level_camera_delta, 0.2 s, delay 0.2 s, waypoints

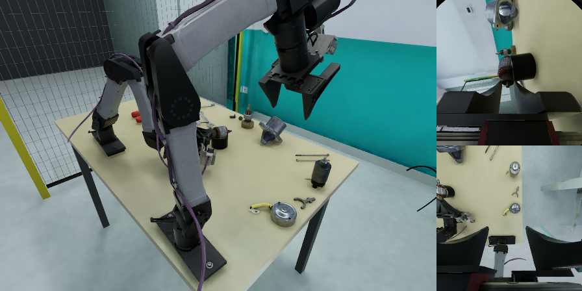R 169 211 508, 38 88 29, 64 -2 -77, 87. L -30 461 814, 83 14 54, -16 99 -1, 28. Camera 529, 0 53 85, 100 0 0

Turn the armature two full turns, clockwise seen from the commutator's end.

R500500500500500500501 L496497501502497500472
